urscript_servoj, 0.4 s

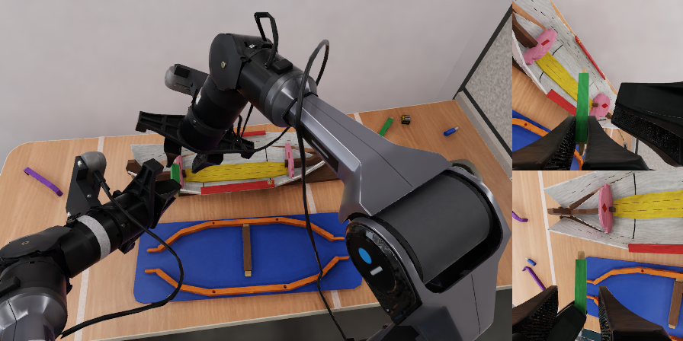R joints 25 96 -82 24 67 24, 306 78 193, 8 44 -89, -7 -89 -45, 34. L joints 30 66 -26 -74 56 34, 272 104 169, 68 -53 -50, 26 -45 85, 10. Camera -31 6 646, 56 -7 -83, -12 -99 0
servoj([0.4360, 1.6713, -1.4347, 0.4107, 1.1636, 0.4221]) # right
rq_move(168) # right
servoj([0.5176, 1.1444, -0.4563, -1.2900, 0.9809, 0.5988]) # left
rq_move(231) # left

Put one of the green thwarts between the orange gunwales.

servoj([0.4608, 1.6948, -1.4012, 0.4156, 1.0983, 0.4107]) # right
rq_move(179) # right
servoj([0.5176, 1.1424, -0.4563, -1.2900, 0.9809, 0.5940]) # left
rq_move(255) # left
